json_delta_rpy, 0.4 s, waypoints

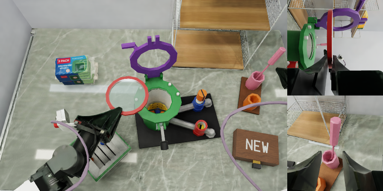R 447 -434 178, 93 33 -14, 31 -93 -17, 40. L 251 103 239, 94 -33 -1, 2 2 100, 8. Camera 6 -4 869, 43 5 -90, 5 -100 -3

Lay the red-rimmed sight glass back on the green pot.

{"right": {"position": {"x": -0.2, "y": 0.1, "z": 0.0}}, "left": {"position": {"x": -18.6, "y": -85.6, "z": -14.4}, "rotation": {"roll": 1.0, "pitch": 0.7, "yaw": -9.4}, "grip": 0.00}}
